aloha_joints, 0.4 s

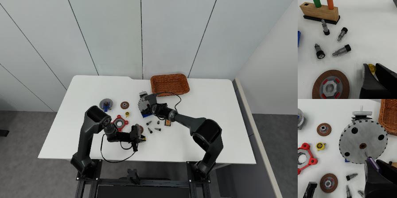R joints 45 104 -65 -39 31 51, 350 -36 151, 53 20 -82, 38 -92 2, 14. L joints -36 125 -27 44 -56 1, 184 10 24, 12 -79 -60, -99 -16 1, 17. Camera -117 -13 1014, 52 -1 -85, 2 -100 2
[-0.631, 2.173, -0.464, 0.776, -0.978, 0.013, 0.17, 0.791, 1.809, -1.143, -0.676, 0.533, 0.886, 0.14]

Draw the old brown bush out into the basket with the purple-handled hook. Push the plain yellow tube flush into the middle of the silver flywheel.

[-0.626, 2.176, -0.470, 0.771, -0.999, 0.021, 0.00, 0.786, 1.833, -1.164, -0.691, 0.513, 0.905, 0.00]
